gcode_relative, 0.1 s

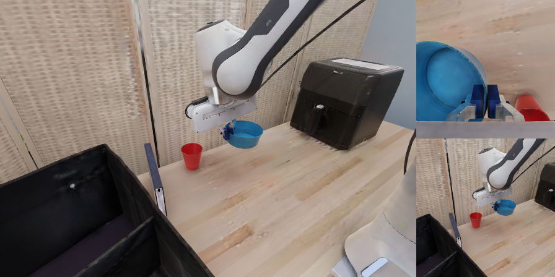R 431 116 185, -4 -21 -98, 15 97 -21, 4. Camera 6 465 500, 72 -47 -52, -54 -84 1

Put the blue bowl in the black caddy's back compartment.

G91 G1 X-2.1 Y11.2 Z6.2 A0.0 B0.0 C0.0 S0.0
